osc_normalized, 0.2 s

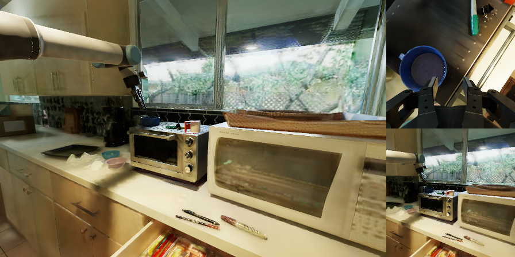R 763 122 369, 24 -26 -94, -82 -58 -5, 40. Camera 120 -543 394, 87 47 -16, 48 -88 2

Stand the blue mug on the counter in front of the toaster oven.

[0.022, -0.003, -0.046, 0.000, 0.000, 0.000, 0.06]
